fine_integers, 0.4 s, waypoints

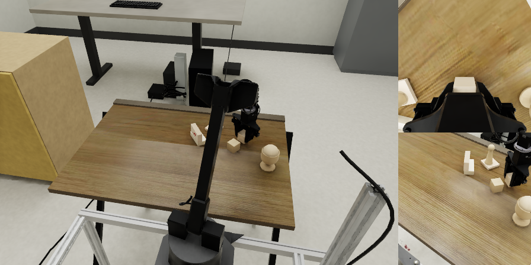R 385 -78 33, 2 0 -100, -63 -78 -1, 27. Camera -283 -53 562, 77 13 -62, 17 -99 0
38520,-7804,3346,-29563,10471,-298,2746

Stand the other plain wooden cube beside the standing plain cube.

38087,-7636,1483,-29594,10498,77,4204
